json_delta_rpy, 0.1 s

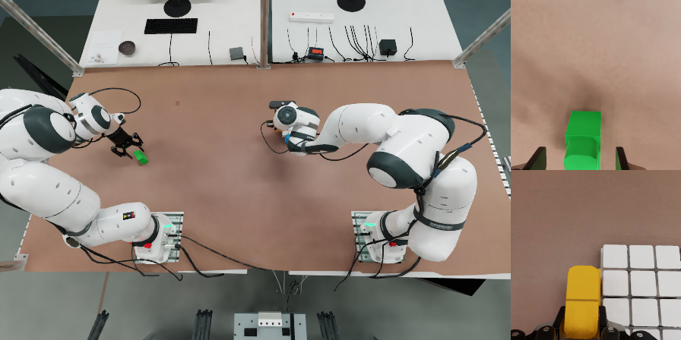R 525 -76 63, 41 -1 -91, -1 -100 1, 31. L 382 676 49, -30 -20 -93, 61 -79 -3, 65. Camera -46 36 1054, 31 2 -95, -1 -100 -2

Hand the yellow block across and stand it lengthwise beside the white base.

{"right": {"position": {"x": -0.4, "y": -0.5, "z": -1.8}, "grip": 0.00}, "left": {"position": {"x": -1.2, "y": -0.3, "z": -2.8}, "rotation": {"roll": 0.0, "pitch": 0.1, "yaw": -0.3}, "grip": 0.71}}
